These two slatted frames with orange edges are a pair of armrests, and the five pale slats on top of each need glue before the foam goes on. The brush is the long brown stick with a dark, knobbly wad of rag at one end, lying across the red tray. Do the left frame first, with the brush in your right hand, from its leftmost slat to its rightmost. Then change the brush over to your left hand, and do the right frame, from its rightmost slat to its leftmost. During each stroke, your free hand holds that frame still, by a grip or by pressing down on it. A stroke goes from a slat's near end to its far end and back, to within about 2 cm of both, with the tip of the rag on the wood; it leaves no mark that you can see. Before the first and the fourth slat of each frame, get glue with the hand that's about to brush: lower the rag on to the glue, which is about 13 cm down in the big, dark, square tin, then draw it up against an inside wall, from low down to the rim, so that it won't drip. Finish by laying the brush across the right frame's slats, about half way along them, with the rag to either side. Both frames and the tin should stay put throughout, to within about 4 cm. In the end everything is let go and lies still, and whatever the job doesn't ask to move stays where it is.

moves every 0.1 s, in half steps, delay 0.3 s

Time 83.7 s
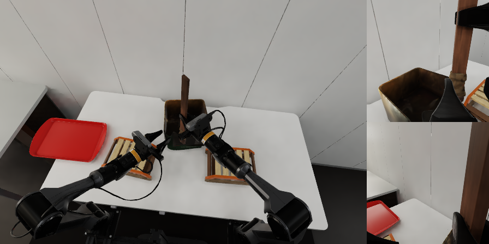C556 R501656365439502579579501561010 L483673350572506569569500428042

L527472512506508495500
L523476510504506496500
L521480508504504498500
L517480509504504498500
L517482509504504498500
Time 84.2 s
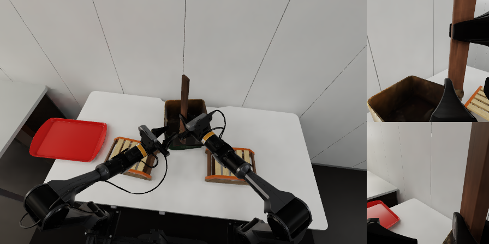C556 R501656365439502579579501561010 L489669353576503565565499424042

L517482509504504498500
L512484505
L508486501
L506488499
L506488499
